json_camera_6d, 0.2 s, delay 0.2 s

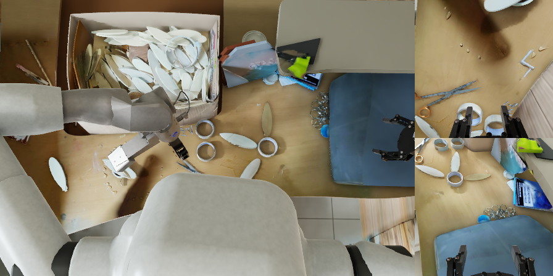R 416 -4 899, -61 -18 77, 34 -94 5, 69. L -72 22 989, 12 27 96, -52 -80 29, 43. Camera 1021, 0 -25 -97
{"right": {"position": [0.416, -0.004, 0.899], "rotation": [-0.719, -0.292, -0.631, 0.337, -0.940, 0.051], "gripper": 0.069}, "left": {"position": [-0.072, 0.022, 0.989], "rotation": [-0.845, 0.533, -0.044, -0.521, -0.803, 0.288], "gripper": 0.043}}

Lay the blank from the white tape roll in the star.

{"right": {"position": [0.416, -0.004, 0.899], "rotation": [-0.719, -0.291, -0.631, 0.336, -0.941, 0.051], "gripper": 0.070}, "left": {"position": [-0.097, 0.031, 0.988], "rotation": [-0.915, 0.402, -0.031, -0.393, -0.875, 0.284], "gripper": 0.044}}
